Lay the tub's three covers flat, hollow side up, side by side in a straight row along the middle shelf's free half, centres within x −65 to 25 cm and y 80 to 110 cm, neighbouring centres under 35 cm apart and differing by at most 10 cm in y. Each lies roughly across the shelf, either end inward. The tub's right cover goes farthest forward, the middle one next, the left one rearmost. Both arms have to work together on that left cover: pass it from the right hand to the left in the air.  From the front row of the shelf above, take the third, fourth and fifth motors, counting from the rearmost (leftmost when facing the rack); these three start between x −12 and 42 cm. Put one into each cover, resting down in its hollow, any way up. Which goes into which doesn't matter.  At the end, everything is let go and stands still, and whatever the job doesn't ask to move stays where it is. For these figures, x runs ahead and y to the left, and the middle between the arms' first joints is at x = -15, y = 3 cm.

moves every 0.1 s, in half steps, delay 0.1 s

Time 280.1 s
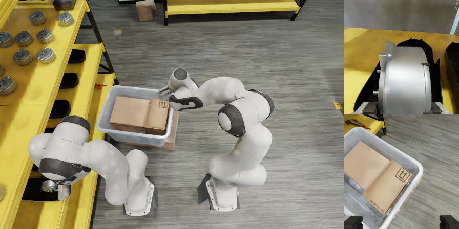C561 R496756437484594530588500547076e564653341 L331792301424561479475503597044e408654310

L466540487506494502490
L469536486506494502490e452530501
L470536484506494502490e456528498
L473536481506494502490
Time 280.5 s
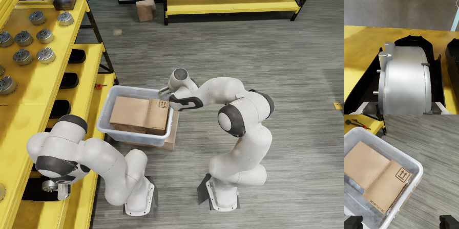C561 R496756437484594530588500547076e564653341 L329795302423561479476503597044e403657312

L472534478506492502490
L474534479506492502490
L477530482506494502490
L479526483506494502490
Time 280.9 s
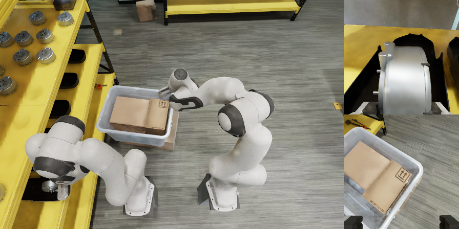C561 R496756437484594530588500547076e564653341 L327797301423561479476503597044e401658312

L481522482506494502490
L483518483506492502490
L484518481506492502490
L484516481506492502490
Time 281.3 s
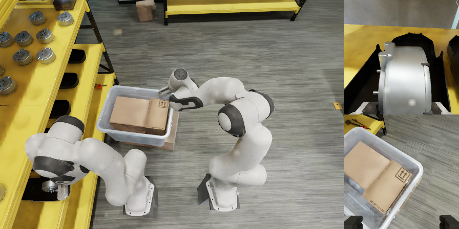C561 R496756437484594530588500547076e564653341 L327798301423561479475503597044e399660312

L487516484504494500490
L490514487
L495510496
hold
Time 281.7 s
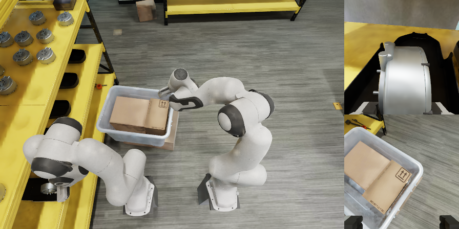C561 R496756437484594530588500547076e564653341 L324800299424560478472501596044e398661312

L503502503
L506500502
L506500502
L506500502501500498523
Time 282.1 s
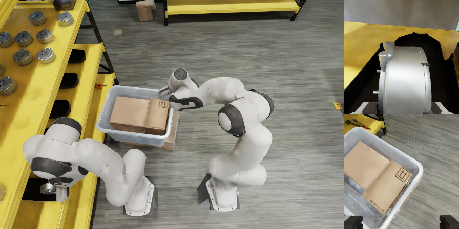C561 R496756437484594530588500547076e564653341 L324800299423560478472501596044e397661312

L506500502501500498523
L506500502501500498523
L506500502501500498506
L504500501
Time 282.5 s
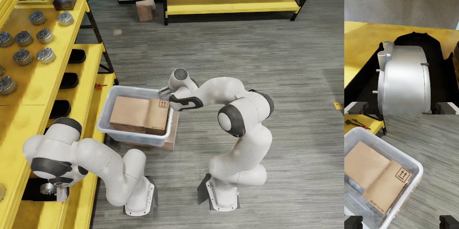C561 R496756437484594530588500547076e564653341 L324800299424561478473500596067e397661312

hold
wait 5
L517484505
L535472509
L557454514499500502512
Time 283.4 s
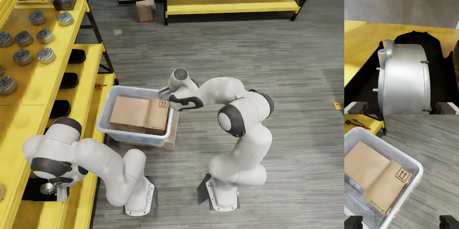C561 R496756437484594530588500547076e564653341 L325800299424562478473500596067e399660312

L573438516499500502512
L592418512499500504508
L606402505
L617392499495498502500
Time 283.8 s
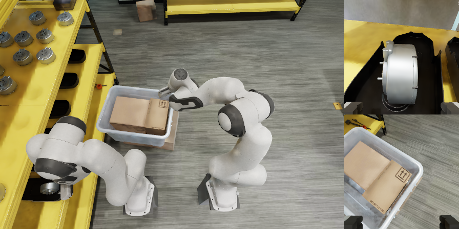C561 R496756437484594530588500547076e564653341 L334793302424562480474499597077e409654308

L623388494495498502500
L595412494
L564440495
L537466493
